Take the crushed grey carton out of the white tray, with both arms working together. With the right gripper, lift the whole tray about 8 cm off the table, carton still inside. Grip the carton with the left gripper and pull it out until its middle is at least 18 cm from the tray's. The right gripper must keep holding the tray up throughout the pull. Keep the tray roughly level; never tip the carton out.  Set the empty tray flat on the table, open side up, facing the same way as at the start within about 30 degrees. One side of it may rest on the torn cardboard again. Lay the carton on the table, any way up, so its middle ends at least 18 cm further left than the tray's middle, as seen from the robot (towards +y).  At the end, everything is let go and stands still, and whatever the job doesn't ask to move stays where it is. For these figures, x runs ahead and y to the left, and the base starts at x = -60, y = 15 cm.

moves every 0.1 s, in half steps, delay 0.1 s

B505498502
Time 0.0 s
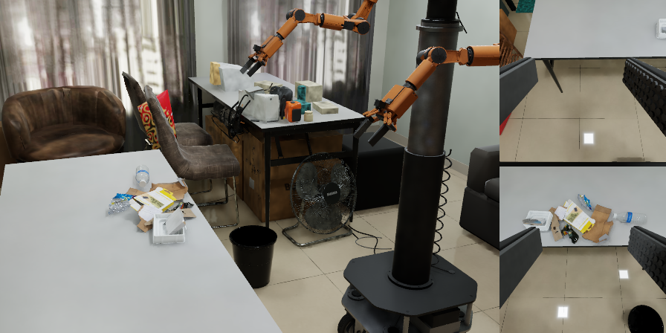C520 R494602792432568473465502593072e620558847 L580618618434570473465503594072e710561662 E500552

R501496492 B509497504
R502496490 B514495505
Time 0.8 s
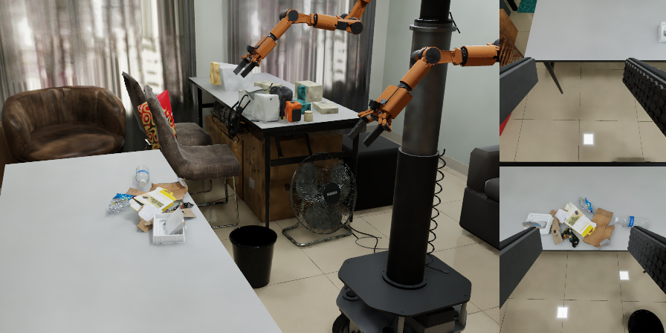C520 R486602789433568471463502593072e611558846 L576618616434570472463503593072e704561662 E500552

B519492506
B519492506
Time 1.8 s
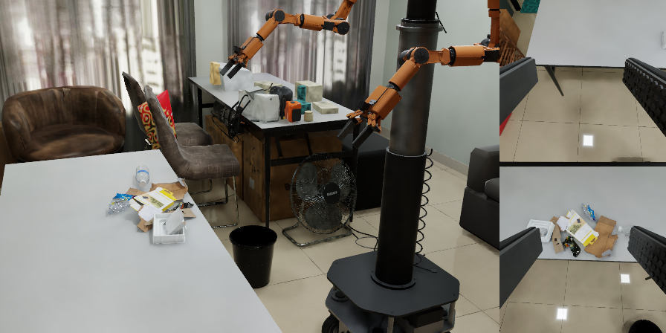C520 R473602783433568469460502592072e597558844 L568618613435570470460503592072e695561663 E500552

B519492506
B518492507
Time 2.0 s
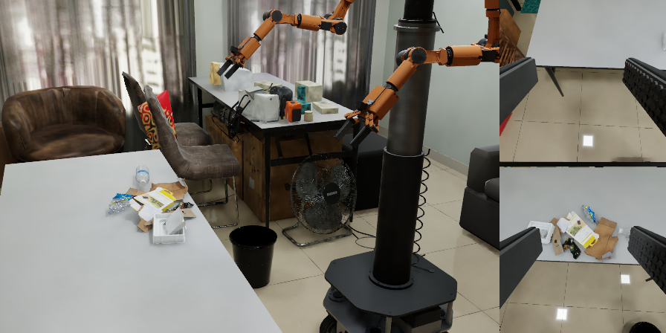C520 R470602782434568469460502591072e594558843 L566618612435570469460503592072e693561663 E500552

B518492506
B518492506
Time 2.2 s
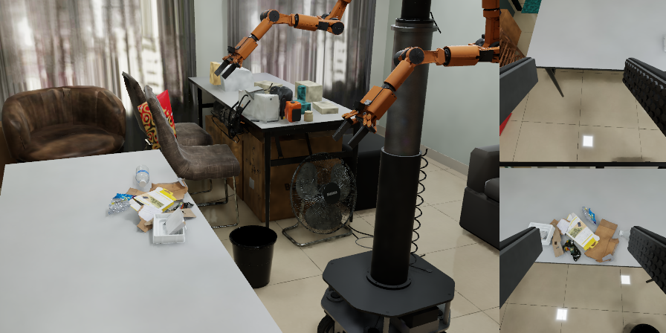C520 R468602781434568469459502591072e591558843 L564618612436570469459503591072e691561664 E500552

B519492506
B519492506
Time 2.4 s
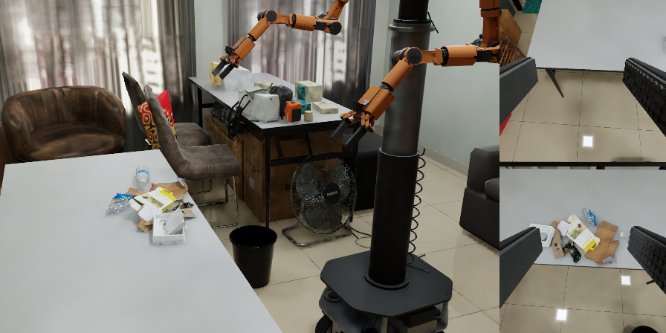C520 R465602780434568468458502591072e588558842 L563618611436570469459503591072e689561664 E500552

B519492507
B519492507
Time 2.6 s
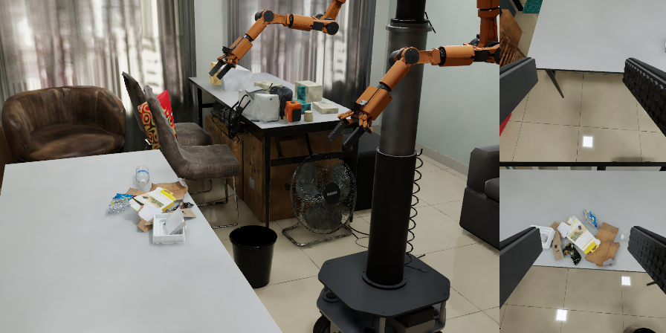C520 R463602779434568468458502591072e585558842 L561618611436570468458503591072e687561664 E500552

B518492506
B518492506
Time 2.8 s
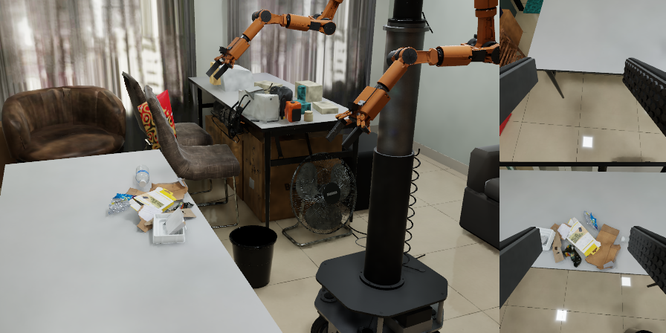C520 R460602777434568467457502590072e582558842 L560618610436570468458503591072e685561664 E500552

B518492506
B519492506
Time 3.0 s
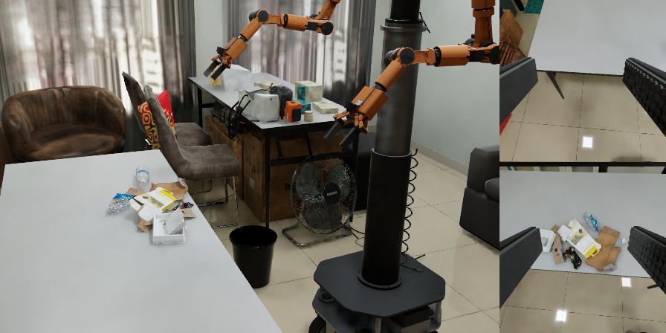C520 R458602776435568467457502590072e579558841 L558618609436570467457503590072e684561664 E500552

B519492507
B519492507
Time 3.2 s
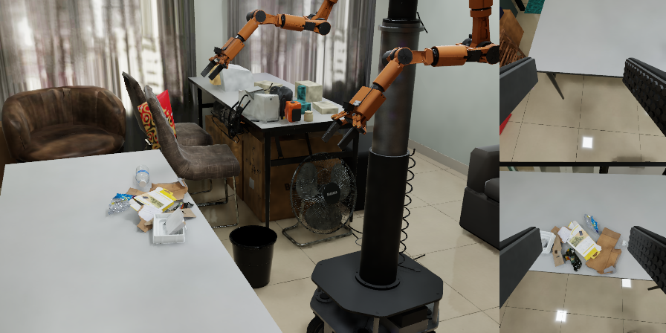C520 R455602775435568467456502590072e576558841 L557618609437570467457503590072e682561664 E500552

B519492507
B519492506
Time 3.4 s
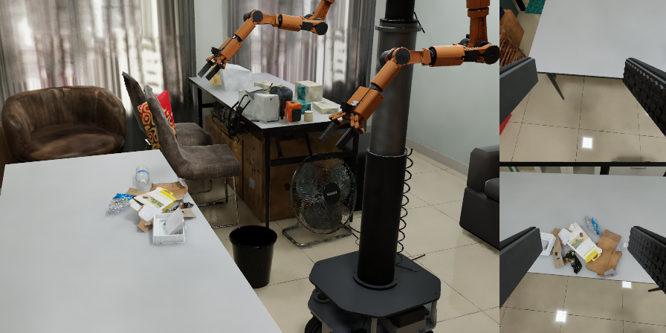C520 R452602773435568466456502590072e573558840 L555618608437570467456503590072e680561665 E500552

B519492506
B518492506
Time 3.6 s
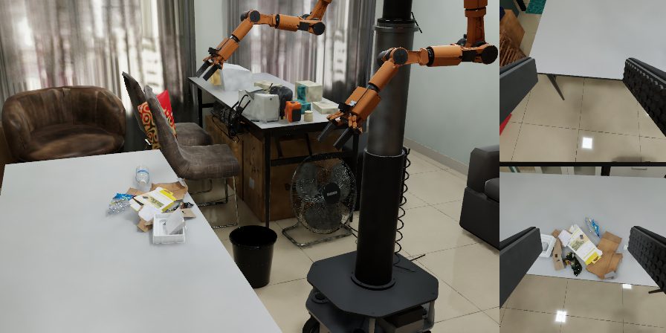C520 R450602772435568466455502589072e570558839 L553618607437570466456503590072e678561665 E500552

B518492506
B518492506
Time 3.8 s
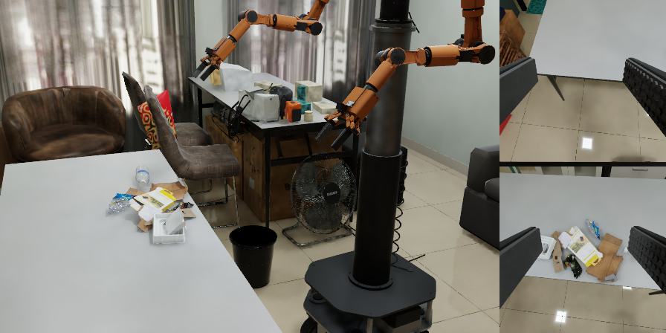C520 R447602771435568465455502589072e567558839 L552618607437570466455503589072e676561665 E500552

B518493506
B519493506
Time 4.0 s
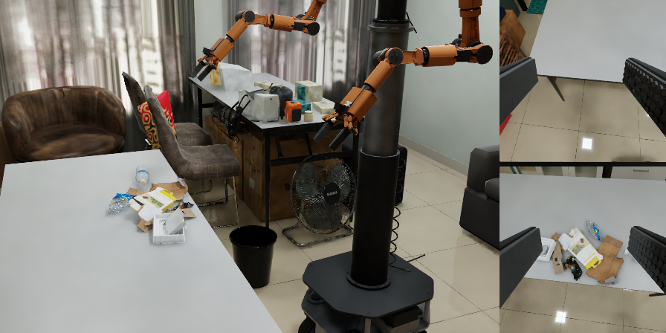C520 R445602770436568465454502589072e564558838 L550618606437570466455503589072e674561665 E500552

B519492507
B519492507
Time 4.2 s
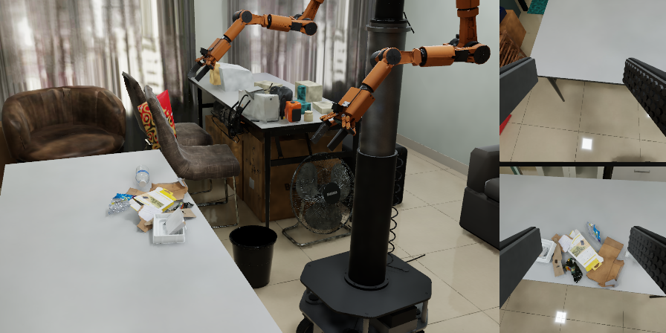C520 R442602768436568465454502589072e561558838 L549618605438570465454503589072e672561665 E500552

B519492507
B519492506
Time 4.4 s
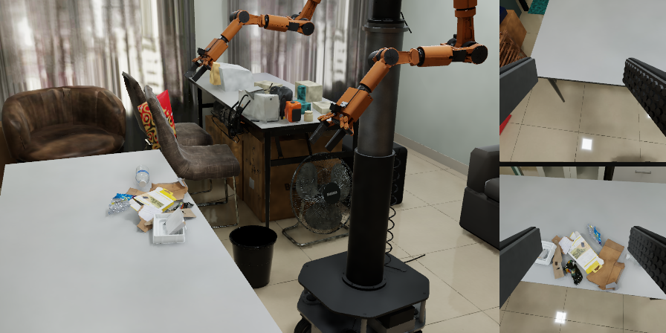C520 R440602767436568464453502588072e558558837 L547618605438570465453503588072e670561665 E500552

B519492506
B518492506
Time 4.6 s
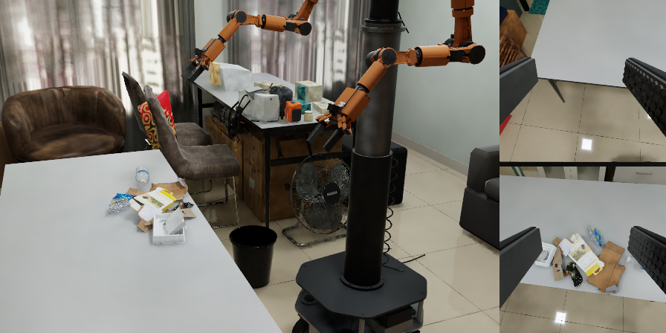C520 R437602765436568464453502588072e555558836 L546618604438570464453503588072e668561665 E500552

B518492506
B518492506
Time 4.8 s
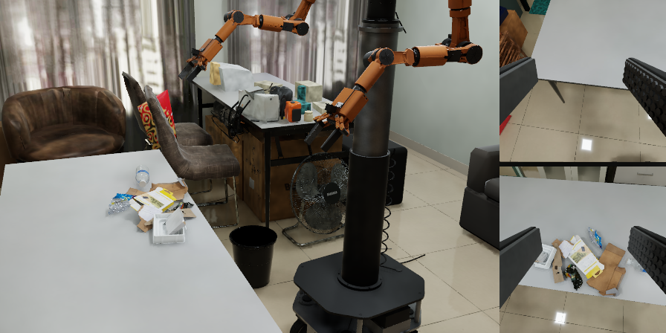C520 R435602764436568463452502588072e552558836 L544618603438570464452503588072e666561665 E500552

B518492506
B519492507
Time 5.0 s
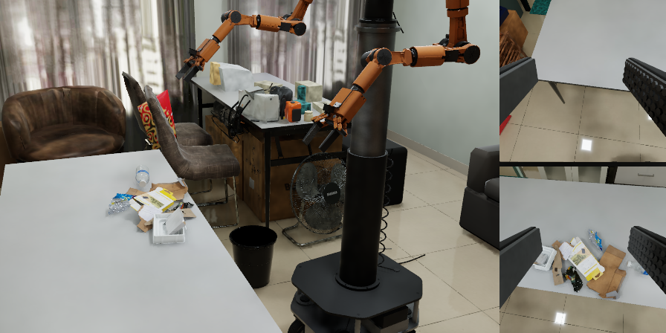C520 R432602763437568463452502587072e549558835 L543618603438570464452503588072e665561665 E500552

B519492507
B519492507
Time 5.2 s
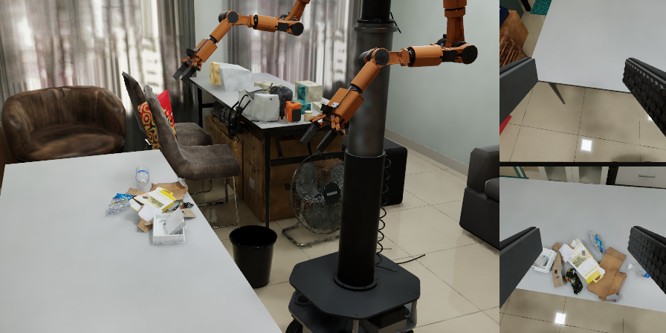C520 R430602761437568463451502587072e546558834 L541618602439570463451503587072e663561665 E500552

B519492506
B518492506
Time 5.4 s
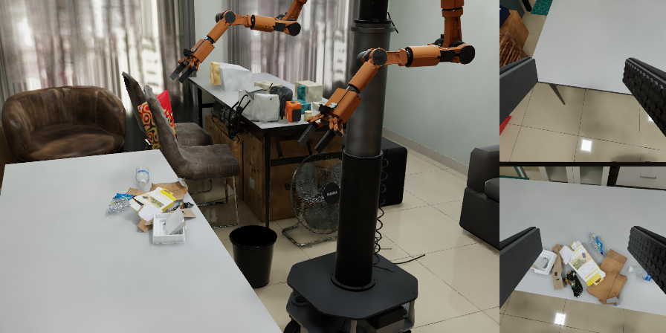C520 R427602760437568462450502587072e543558833 L540618601439570463451503587072e661561665 E500552

B518492506
B518492506
